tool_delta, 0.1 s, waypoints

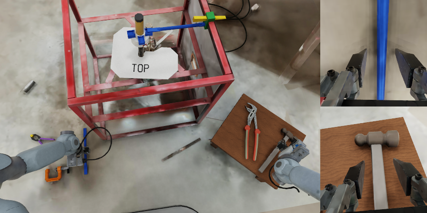R 690 1073 191, 50 71 49, 72 -3 -69, 42. L -366 1281 161, 0 100 0, -99 0 -13, 39. Camera 1297, 4 94 33, 100 -5 0

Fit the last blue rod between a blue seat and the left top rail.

R500500499500500500501 L500500500500500499461
